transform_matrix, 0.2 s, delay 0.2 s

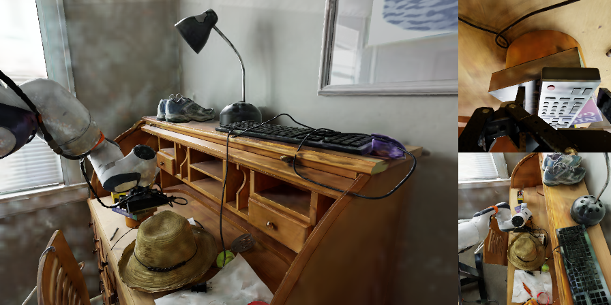R 718 200 85, 20 55 -81, -94 35 1, 75. Camera 246 -654 524, 76 61 -22, 63 -78 0
matrix: -0.286 -0.937 0.199 0.718 -0.756 0.348 0.554 0.200 -0.589 0.008 -0.808 0.085; gripper: 0.075

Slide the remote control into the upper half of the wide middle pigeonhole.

matrix: -0.283 -0.938 0.199 0.717 -0.757 0.346 0.554 0.200 -0.589 0.006 -0.808 0.084; gripper: 0.030
